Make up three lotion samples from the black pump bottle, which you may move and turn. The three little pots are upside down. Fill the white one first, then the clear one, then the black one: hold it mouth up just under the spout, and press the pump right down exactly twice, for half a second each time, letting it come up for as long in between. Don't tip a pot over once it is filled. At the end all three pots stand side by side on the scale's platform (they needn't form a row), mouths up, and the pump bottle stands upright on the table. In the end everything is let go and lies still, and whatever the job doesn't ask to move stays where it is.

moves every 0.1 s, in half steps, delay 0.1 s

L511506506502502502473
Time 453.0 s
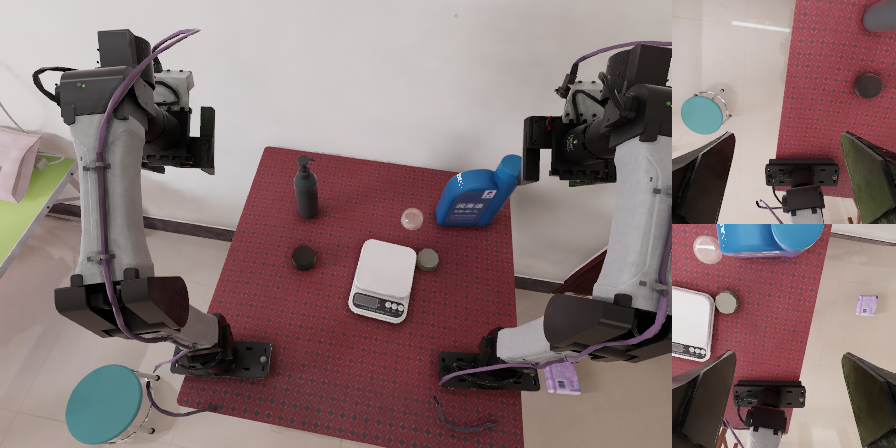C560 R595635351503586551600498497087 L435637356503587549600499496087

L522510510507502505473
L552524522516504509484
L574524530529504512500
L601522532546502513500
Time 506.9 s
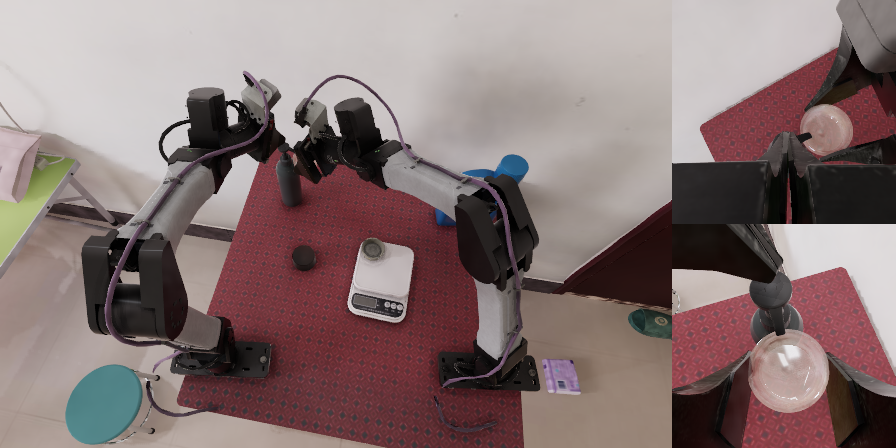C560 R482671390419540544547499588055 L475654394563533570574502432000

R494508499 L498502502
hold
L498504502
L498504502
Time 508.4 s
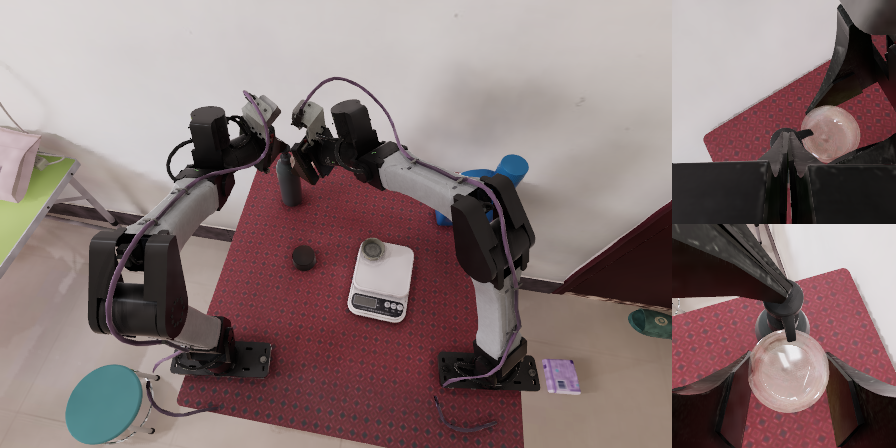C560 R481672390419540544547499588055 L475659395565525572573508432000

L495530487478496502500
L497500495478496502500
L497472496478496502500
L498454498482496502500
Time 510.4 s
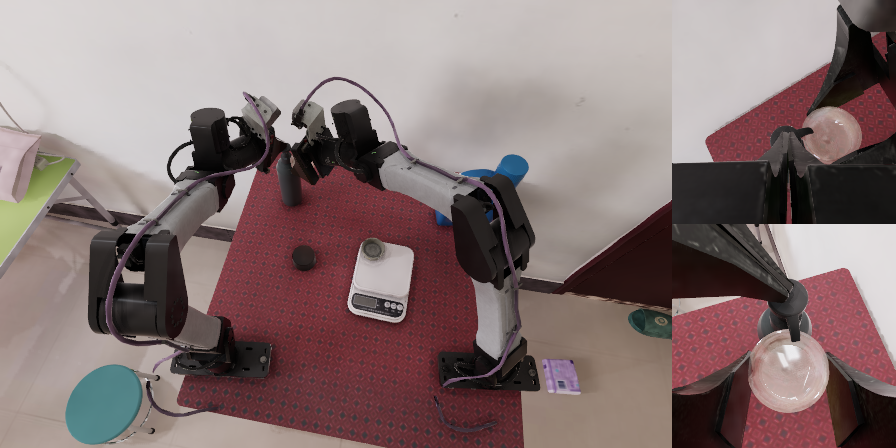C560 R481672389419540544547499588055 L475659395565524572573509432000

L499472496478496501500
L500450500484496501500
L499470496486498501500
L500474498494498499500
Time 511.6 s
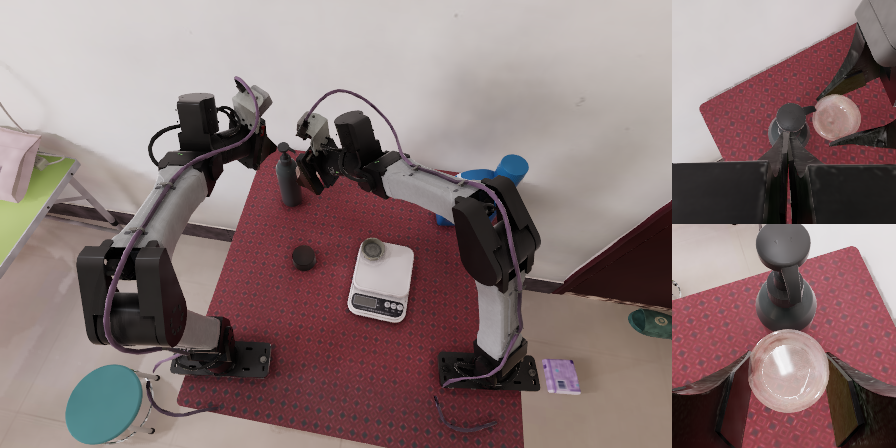C560 R486679385422545544549501587055 L470656389561539569575500434006

R588472402510548510490 L526578378461508537540
R579476390513556512490 L546624378447506548537
R582496375510564510490 L556650376438504556532
R590508373510570510490 L545656380437498560515
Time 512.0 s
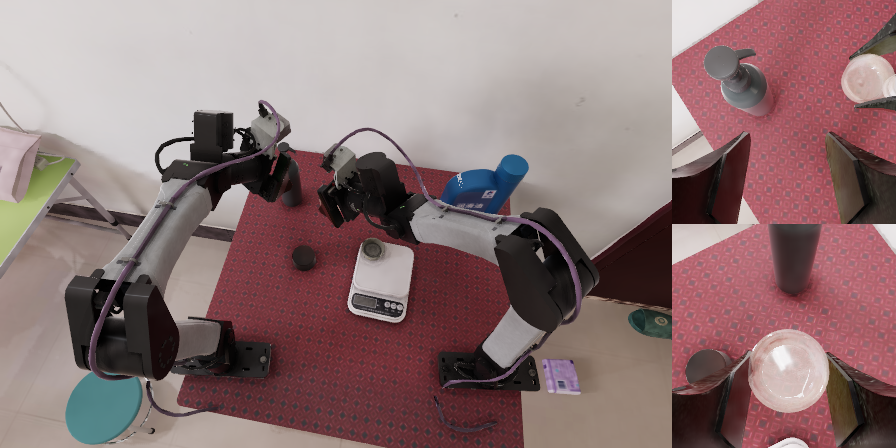C560 R500682366433546559566500575055 L476666372557560556571499429069

R602518383508576511490 L530658396441492559500
R608524390508580511490 L521656406442488557500
R599528416508574509490 L509632427456486546500
R593536436507566507490 L506606448470486535500
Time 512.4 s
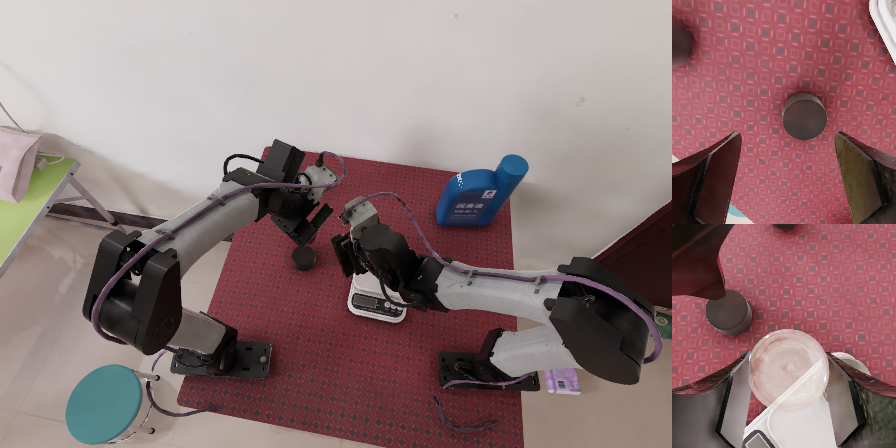C560 R511688340454543577585499552055 L485694353534590526566497425077

R579536467505552505490 L496570470486486521500
R567534486504538501490 L496544489496488511500
R551520500504526499490 L498520502503490504500
R537512501502518500490 L506508509506492499500
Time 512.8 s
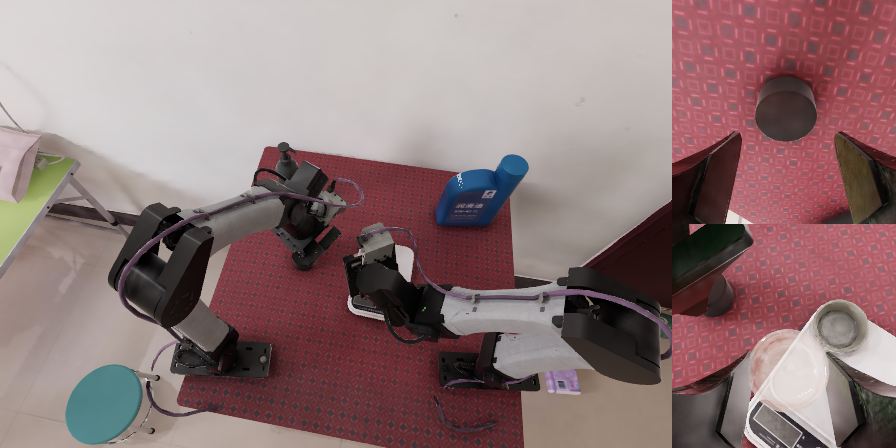C560 R517692336467541585593500536055 L484703347524595519569497428077

R528510498502512498490 L508504509505494497500
R525512495501508496490 L507504507505496497500
R525512493501506494490 L507504505504496497500
R523514493501504494490 L507504505
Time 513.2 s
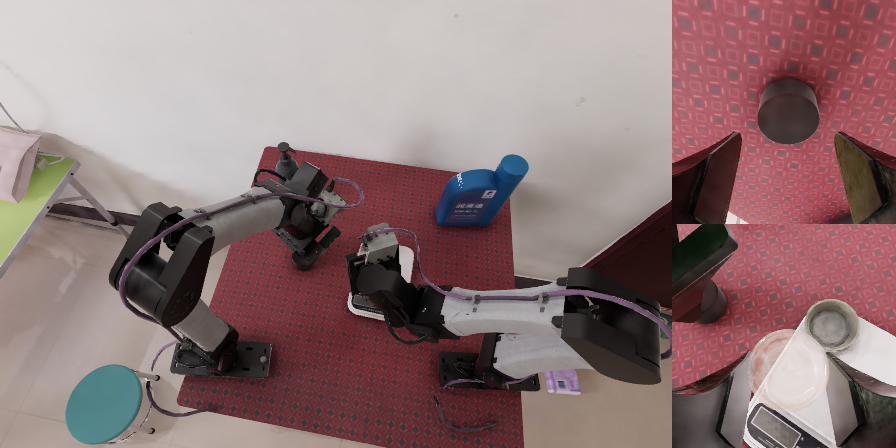C560 R518691337470539587595502532055 L484703348524595520570498429077

R522512496501504494490 L507502503
R518508496 L505502503
R510500498
R506498499
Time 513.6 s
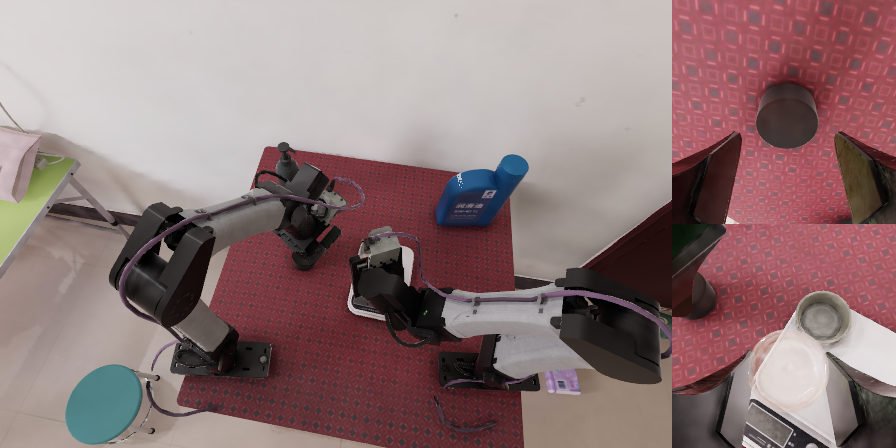C560 R521693336472540588595499530055 L485704348524595521571498430077

R504498499
hold
hold
hold
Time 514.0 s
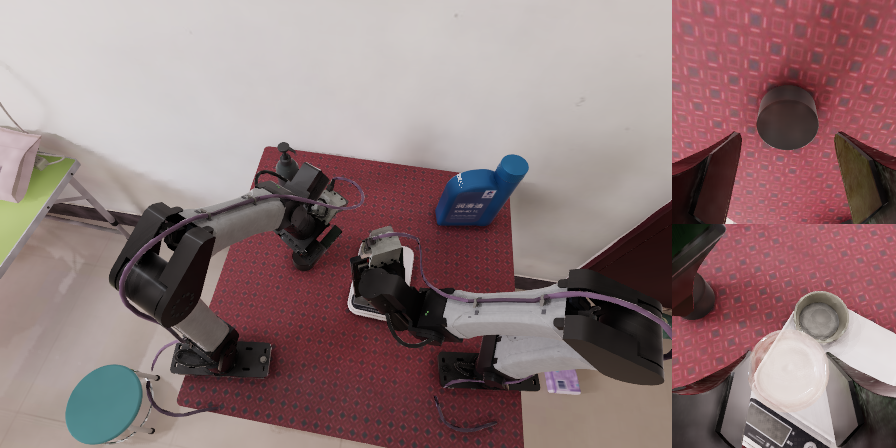C560 R521693336473540588595499530055 L485704349524594522571498430077

hold
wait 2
R500508500 L500506498
R500516500 L500514498
R498532500 L500528500
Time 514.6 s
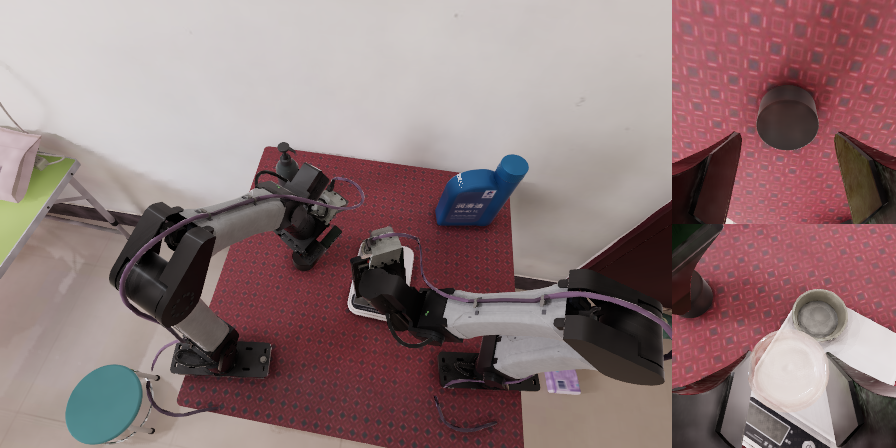C560 R522693336473540588595498530055 L485704349524595522571498430077

R492542502 L502538502
R489546504 L505540505
R487538505502498508490 L506536507
R481516506502498512490 L508520511505500497500
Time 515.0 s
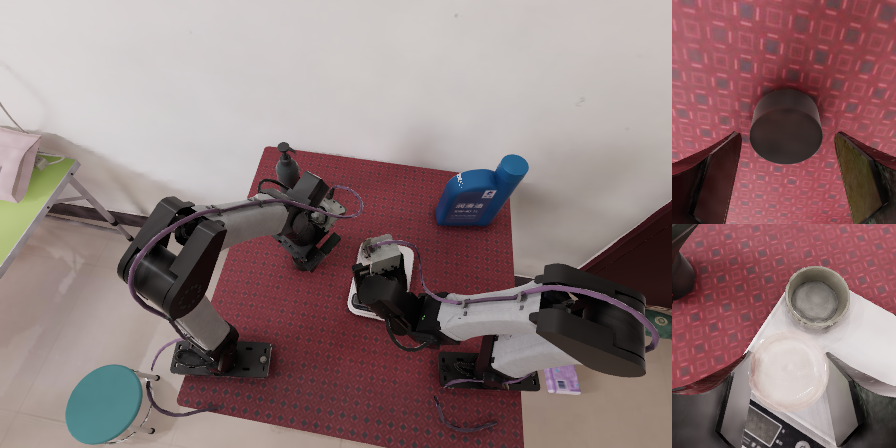C560 R523701335475542587595496530055 L484712347523595519571497430077

R483504506502498510490 L508506511505500497500
R486504503 L508498511505500497500
R488504502 L506498507
R490504502 L503498505
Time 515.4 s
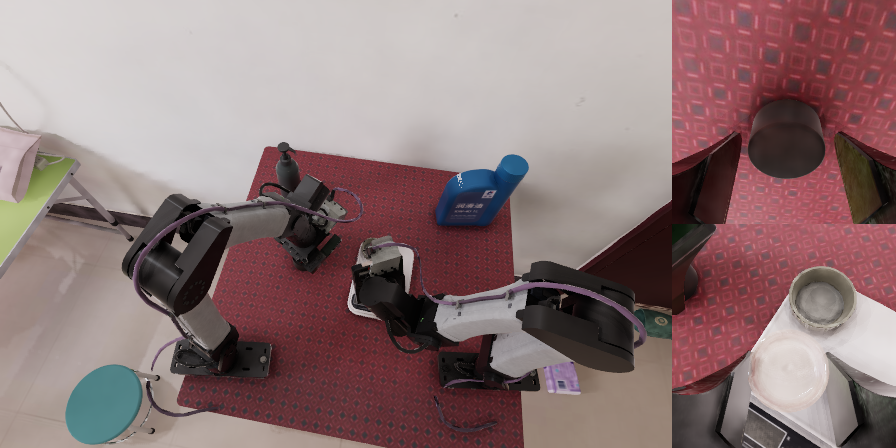C560 R522701336473540588595498530055 L484713348524595521571498430077

R490506502 L503498504
R492504502500498502515 L502498502502500500464
R494504501498498502515 L502498502502500500464
R496504499498498500513 L500498502500500500478
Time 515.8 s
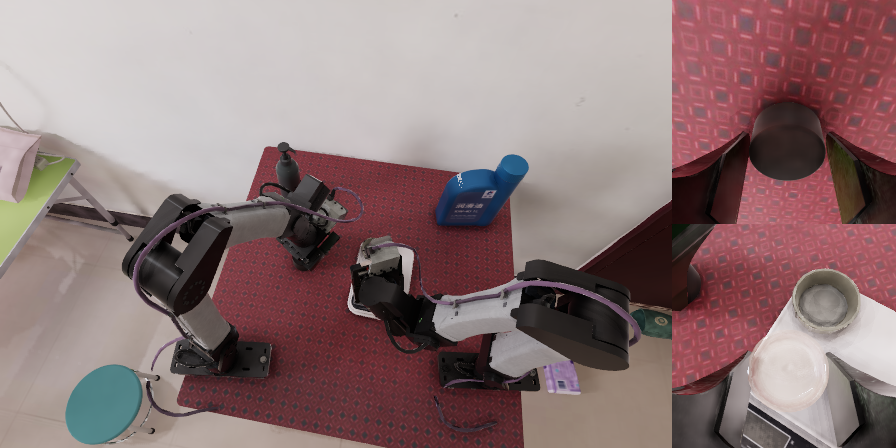C560 R521702336473539588595500530063 L485713348524595522571498430059

R500504498 L500498500500498500486
R500504498 L500498502500500500486
R500504498 L500498502500500500486
R500504498
R499498496 L500488502
R501490496 L500476502
R504468489 L508444509510502490490
R507446482 L516414517517504482490
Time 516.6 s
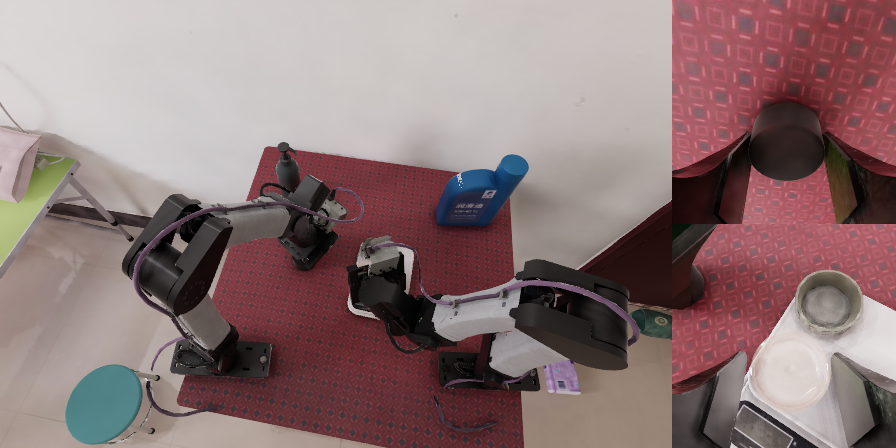C560 R521701336472540587595500530069 L485712348524595522571498430056

R510422482495502507500 L536370535537508460490
R508410480493504514500 L551342549549512443490
R515424493480508533510 L567330560562518426490
R520444500470510545510 L577330568572522416490
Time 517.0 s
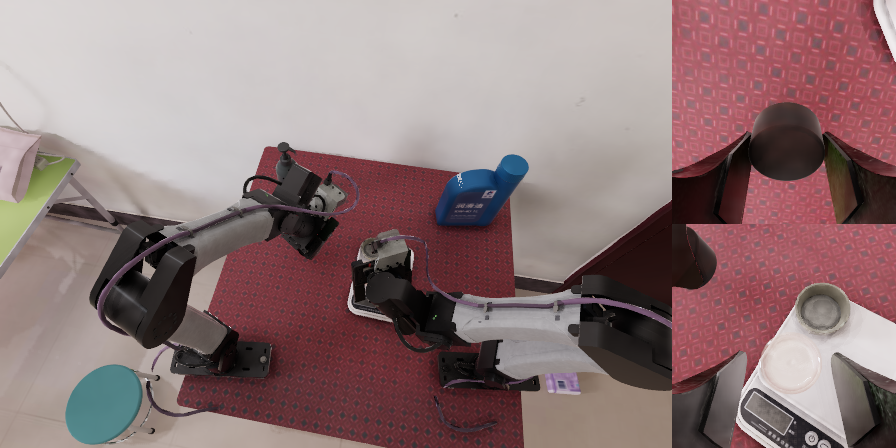C560 R522691333469539586595507531071 L489696353539584537570498429056

R522462520459512568507 L581340567574526415490
R519468533452510585500 L586332572580528414490
R504456540454502601500 L586322572583526416490
R483442536458494611500 L583312567583524416490
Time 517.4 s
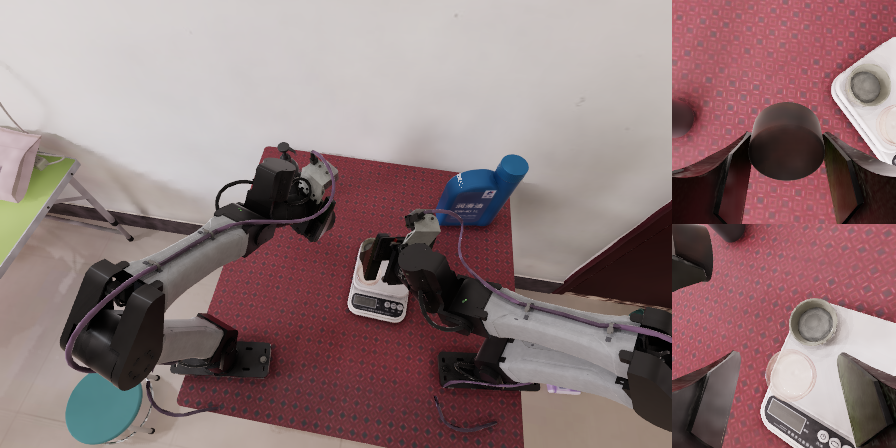C560 R528685340464544582589541517080 L499680362567551554565495424056

R452398543466484623500 L573316556578522423490
R435364552474478630500 L561330549571520430490
R441348559476470632500 L541362532558516445490
R452328565480462631500 L528382519548512457490
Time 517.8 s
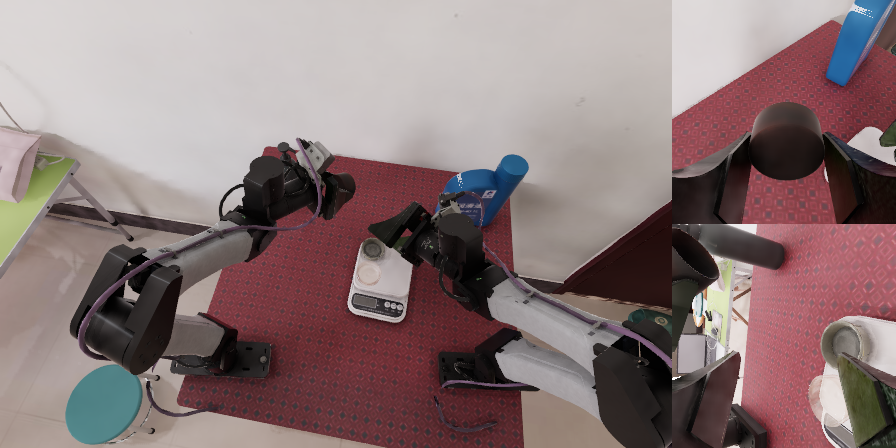C560 R527679351443537573549587495080 L510662373581508558558497419056

R466320564488458621500 L513402505539510470490
R473312559498456611500 L506424501530508479490
R474340540505458585500 L504444497522506487490
R475370526509464563500 L500460498517504492490
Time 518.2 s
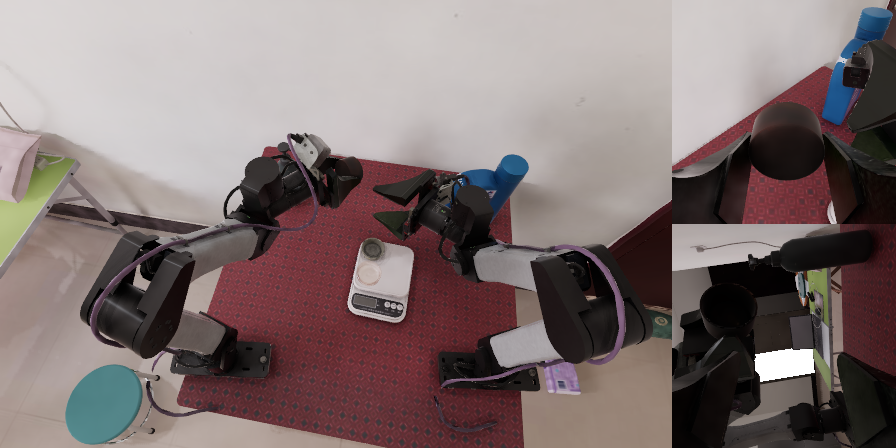C560 R525667363424515564505598483080 L512654374583494556556499417056

R474398512512474540500 L500466498515504493490
R475422509513486524500 L500468498513504493490
R483440506511492514500 L500470498513504495490
R489456506510496510500 L500480498509502496490
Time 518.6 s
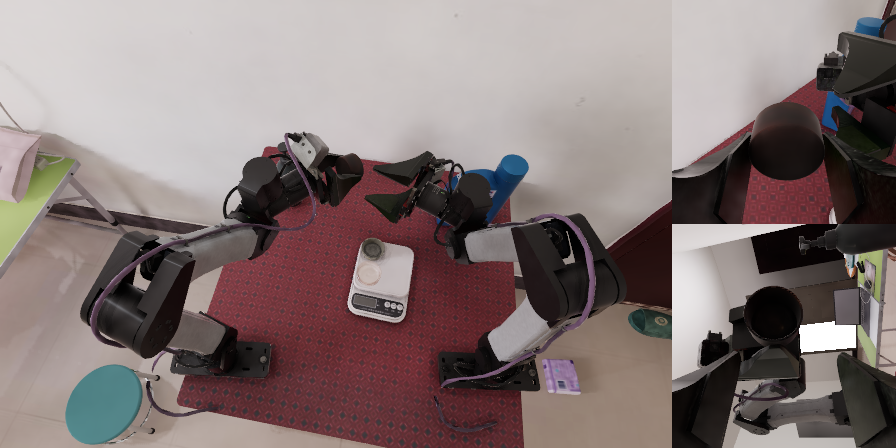C560 R522657366417499555488598483080 L512651374583491555555501417056

R491466504509498506500 L500486498506500499490
R492470502507498507500 L500492500
R492470502509498504500
R492470502509498504500
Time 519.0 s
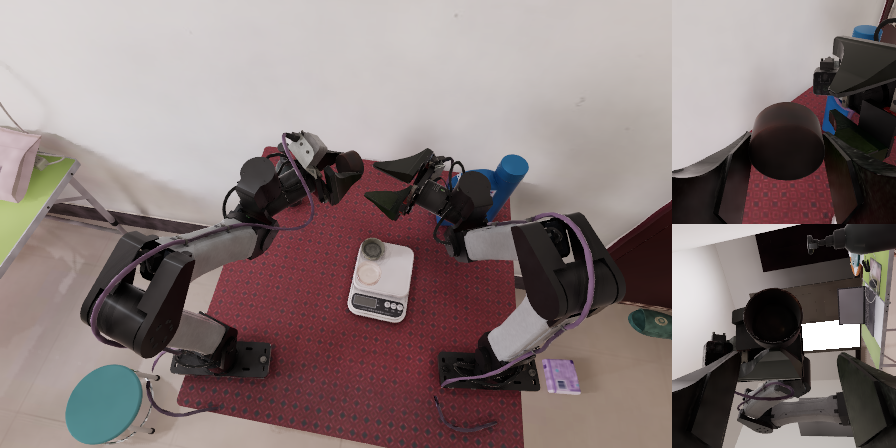C560 R521655367416497555486598483080 L512649374583488554555503416056

R492474502509498504500
R496482501507500503500
R498490500
hold
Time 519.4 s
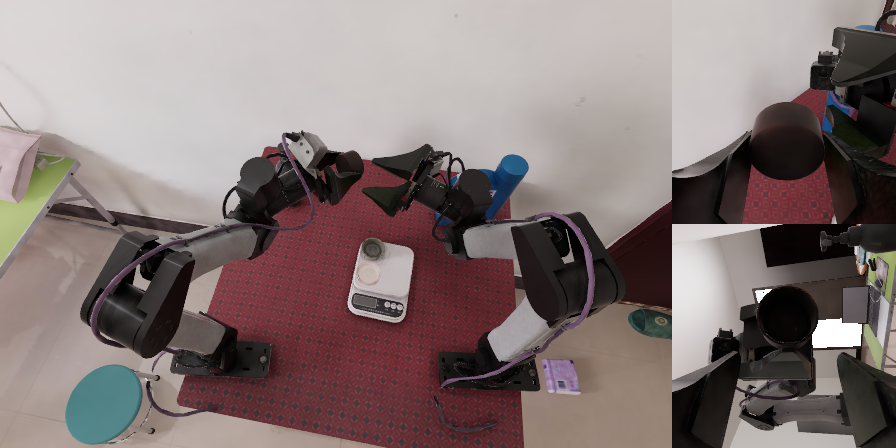C560 R520652367416494554485598487080 L512649374583488554555503416056

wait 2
R495498505
R488498509
R473496518
R463502528
R457510538494504499500
